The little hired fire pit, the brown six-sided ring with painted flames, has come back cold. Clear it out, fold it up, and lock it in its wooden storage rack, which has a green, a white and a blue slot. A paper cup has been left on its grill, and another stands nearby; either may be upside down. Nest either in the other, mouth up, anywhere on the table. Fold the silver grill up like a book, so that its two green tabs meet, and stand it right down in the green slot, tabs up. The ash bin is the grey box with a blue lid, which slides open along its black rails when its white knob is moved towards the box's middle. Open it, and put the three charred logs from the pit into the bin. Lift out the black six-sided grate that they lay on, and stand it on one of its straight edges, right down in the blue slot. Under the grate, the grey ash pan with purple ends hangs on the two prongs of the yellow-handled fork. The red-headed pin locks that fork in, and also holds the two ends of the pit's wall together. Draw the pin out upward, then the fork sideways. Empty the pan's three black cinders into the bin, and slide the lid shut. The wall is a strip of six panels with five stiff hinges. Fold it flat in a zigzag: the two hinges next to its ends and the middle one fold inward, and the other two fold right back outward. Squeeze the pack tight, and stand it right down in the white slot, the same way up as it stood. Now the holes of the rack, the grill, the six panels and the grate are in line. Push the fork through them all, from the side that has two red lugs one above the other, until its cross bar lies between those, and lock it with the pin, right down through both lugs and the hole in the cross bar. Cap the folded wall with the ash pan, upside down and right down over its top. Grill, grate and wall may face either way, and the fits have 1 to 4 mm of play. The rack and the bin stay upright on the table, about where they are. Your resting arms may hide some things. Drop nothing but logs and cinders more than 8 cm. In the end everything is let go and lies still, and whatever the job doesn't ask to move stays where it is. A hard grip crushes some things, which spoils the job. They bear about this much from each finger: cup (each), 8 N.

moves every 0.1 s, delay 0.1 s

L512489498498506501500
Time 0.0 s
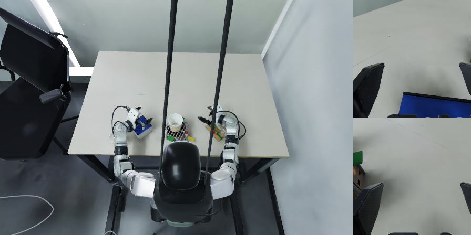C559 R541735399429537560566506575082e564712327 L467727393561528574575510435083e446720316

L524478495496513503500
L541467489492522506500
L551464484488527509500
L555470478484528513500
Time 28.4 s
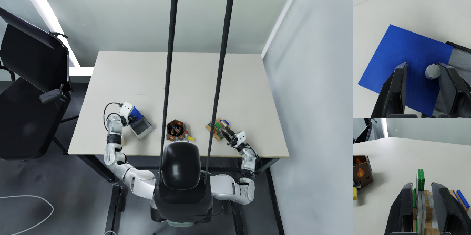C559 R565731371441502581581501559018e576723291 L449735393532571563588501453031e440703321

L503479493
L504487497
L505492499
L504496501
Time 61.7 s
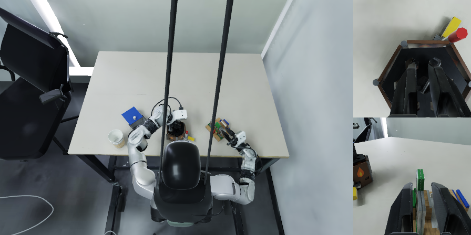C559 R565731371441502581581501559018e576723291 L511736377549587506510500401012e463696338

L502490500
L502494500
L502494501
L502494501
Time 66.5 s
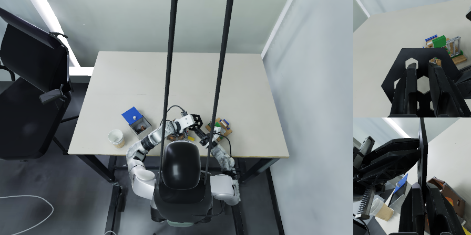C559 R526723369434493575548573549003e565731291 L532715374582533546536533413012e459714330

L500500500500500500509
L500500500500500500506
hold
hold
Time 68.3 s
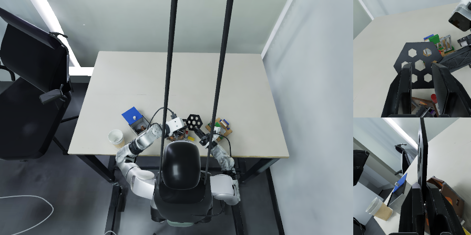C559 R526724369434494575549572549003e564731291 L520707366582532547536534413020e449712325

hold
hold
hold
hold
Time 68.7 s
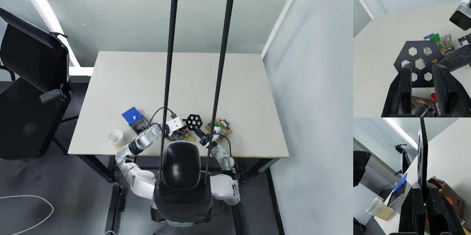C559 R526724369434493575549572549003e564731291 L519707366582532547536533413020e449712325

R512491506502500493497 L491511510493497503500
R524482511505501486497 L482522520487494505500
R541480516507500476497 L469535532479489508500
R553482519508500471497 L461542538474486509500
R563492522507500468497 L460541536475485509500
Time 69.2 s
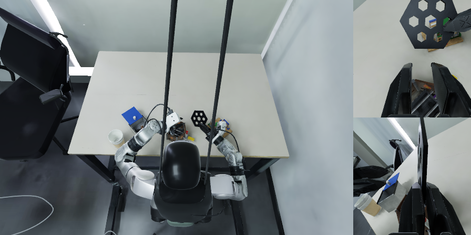C559 R535718372433502574561557555003e573725296 L513715374576546546542520412020e448710326

R567500522507501468497 L462538531477485507500
R572512521504502467497 L470529522483488505500
R575519520503502467497 L477521516487491504500
R567526515501502471497 L488510508494496502500
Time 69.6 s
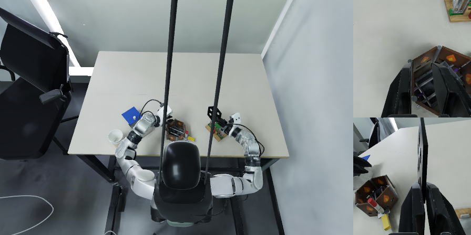C559 R556717379435522573576526559003e583712301 L501727384565563544555501417020e449707329

R559531511499502475497 L494503505498498502500
R546528507498502482497 L499500502
R538523505498503485497 L500498501
R525519502499503491497 L500498501
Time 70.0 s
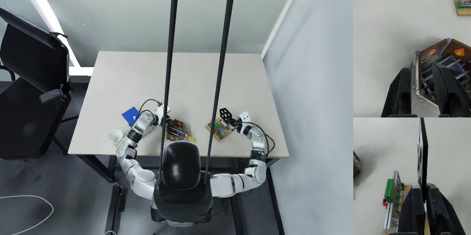C559 R573727382443538572580508559003e584708305 L499730386562566542558498418020e450706329

R516517501500502494497 L500497501
R509509501500501497497 L500497501
R508502502501502497497 L500498501
R507498502501502498497
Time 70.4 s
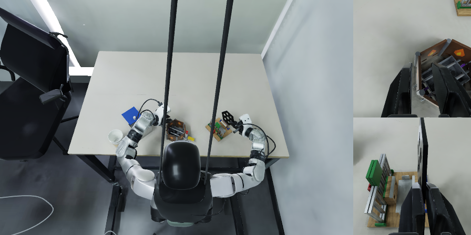C559 R576733382445542572581505559003e583708307 L499729386562566543558498418020e450706330

R507498502501502498497
R507498501
R507498501
R506497501
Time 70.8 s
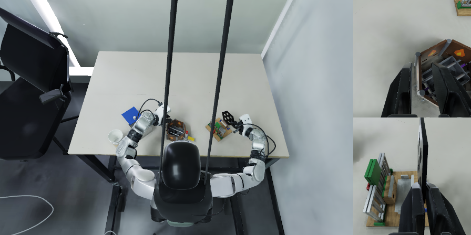C559 R576733382445543572581504559003e583708307 L499729386562566543558499418020e450706330

R505497501
R503498501
R502499501
hold
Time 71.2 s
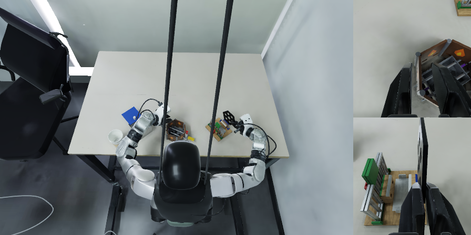C559 R578732382446543573581503558003e583708307 L499729386562566543558499418020e450706330

hold
hold
hold
R497499503501499499497
R495499507502499498497
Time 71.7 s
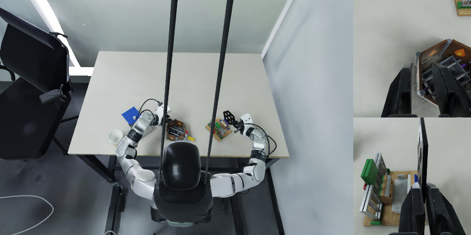C559 R578732382447543573582503558003e583708307 L499729386562566543558499418020e450706330

R495506506
R496515502
R498514499
R498508499
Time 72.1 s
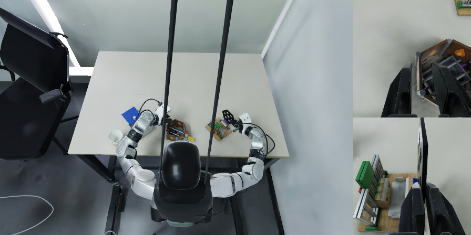C559 R577733384447542574581500558003e582709308 L499729386562566543558499418020e450706330

R498504499
R497504499
R497504499
R497503499
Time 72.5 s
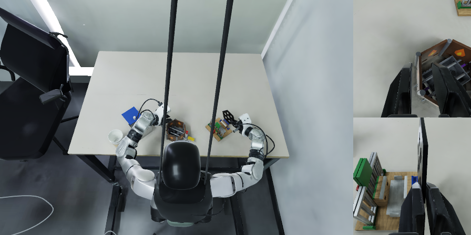C559 R577734384447542574581500558003e582709309 L499729386562566543558499418020e450706330

R498503499
R498502499
hold
hold
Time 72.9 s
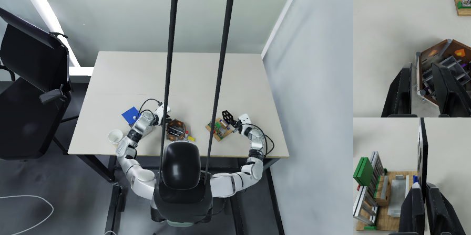C559 R577734384447542574581500558003e582709309 L499729386562566543558499418020e450706330

hold
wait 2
R500503500501500501497
R500505499
R502508499
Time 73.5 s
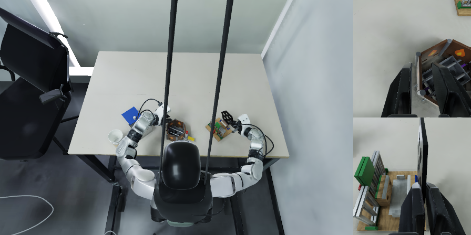C559 R576735384446542573581501559003e582710309 L499729386562566543558499418020e450706330

R502508499
R502515500
R501520501
R502522501
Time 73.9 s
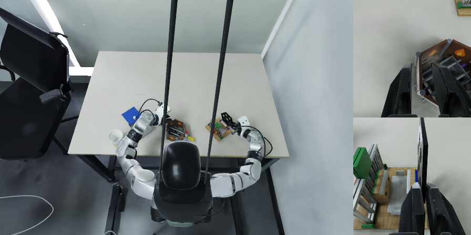C559 R576738384446541574581501558003e581711309 L499729386562566543558499418020e450706330

R502518501
R502511500
R501506499
R500502499
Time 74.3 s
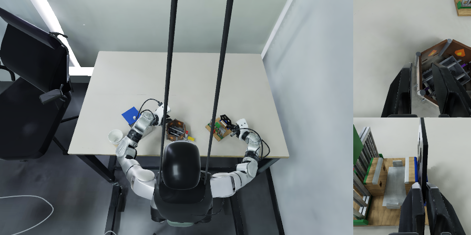C559 R577745384446540574581501558003e578713312 L499729386562566543558499418020e450706330

R500502500
R499502500
R500502499
hold
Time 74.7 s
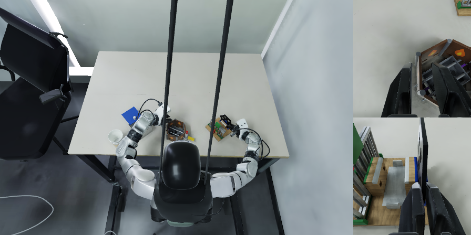C559 R577745384446540574581500559003e578713312 L499729386562566543558499418020e450706330

hold
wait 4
R500501500500500500517 L503511503501500499500
R500501500500500500517 L506523505502500499500
R500500500501500501512 L507526505
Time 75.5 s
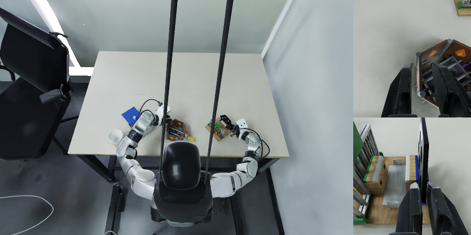C559 R576745384446542574581500559012e578713312 L500731386563565543557499418020e450707329

L504522505
R506488493 L503512503
R512478485 L501507501
R508465483502499501500 L500503499
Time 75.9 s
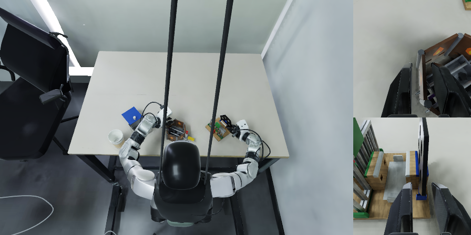C559 R578745381447542573581500559019e579713310 L501737388563564544558500418020e452710329

R499460486503497502500 L501503499
R482453491503494503500 L501502499500500500480
R470448495504492504500 L501502499500500500480
R452447494504487505500 L501502499500500500492
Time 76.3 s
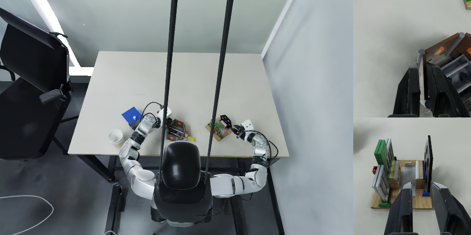C559 R577733376443541571578500563019e585709301 L501738388563564544558500418006e452710329

R442450491504484506500
R434467486505482507505
R430481483506481509505
R430503482507482510500
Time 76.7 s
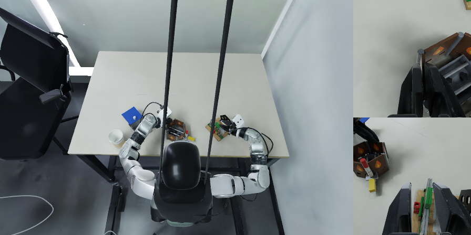C559 R557719373428534560564501577022e586707300 L501738388563564545558501418004e452710329

R433522481505483509500
R448533484506486507500
R460539487505489505500
R475534491504493503500
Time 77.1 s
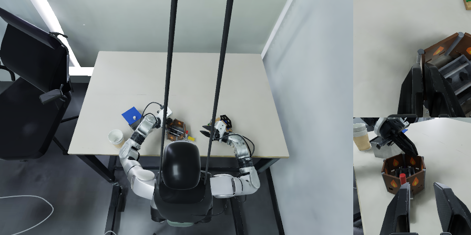C559 R534726367414521546548504588023e580717300 L501738388563564545558501418004e452710329

R483526493503495502500
R492514496502497500500
R497506499
hold
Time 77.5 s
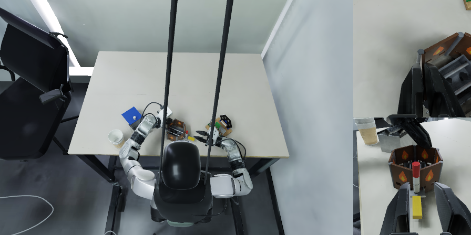C559 R528735365411518542543502590023e575722300 L501738388563564545558501418004e452710329

hold
hold
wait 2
R491500504
R482501507
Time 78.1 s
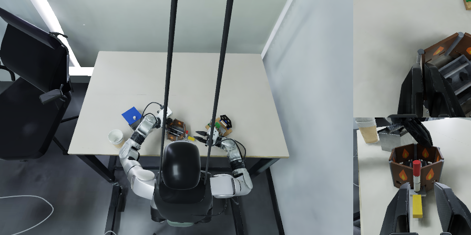C559 R528735365411518541542501591023e575722301 L501738388563564545558501418004e452710329

R477503509
R477506508499500500500
R481506507
R486505505
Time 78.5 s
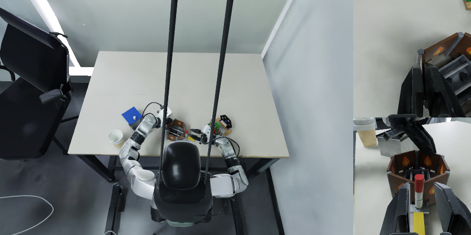C559 R520735368410516541542501591023e572724304 L501738388563564545558501418004e452710329

R493504503
R497503501
R499502500500500500492
R498500500500500500492
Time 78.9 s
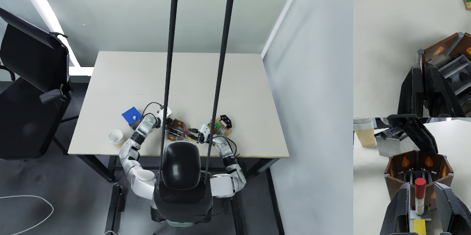C559 R518736370410517541542501591022e570724306 L501738388563564545558501418004e452710329

R498500500500500500487
R498500500500500500489
R499499500500500500491
R499499500500500500492
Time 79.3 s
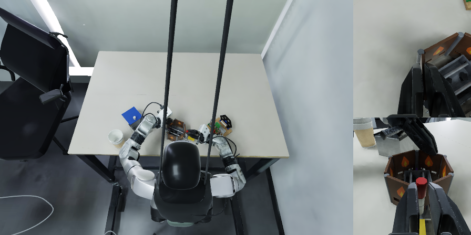C559 R518736370411517541542501591010e570724306 L501738388563564545558501418004e452710329

R499499499500500500495
R499499499500499500495
R500487500
R500475500
